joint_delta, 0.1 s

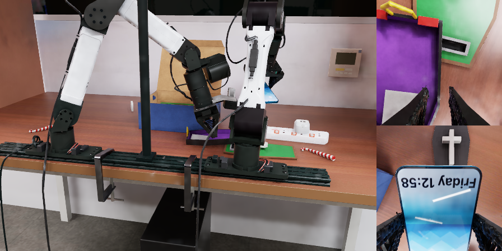R joints -7 109 92 -51 -12 -28, 448 -273 141, 39 16 -91, 38 -92 0, 76. L joints -65 112 75 -35 7 13, 167 -145 48, 3 -33 -94, -98 -20 4, 23. Camera -749 -257 367, 93 19 -31, 20 -98 1

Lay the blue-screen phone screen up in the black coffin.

R500500500500500500459 L500503494510500499499
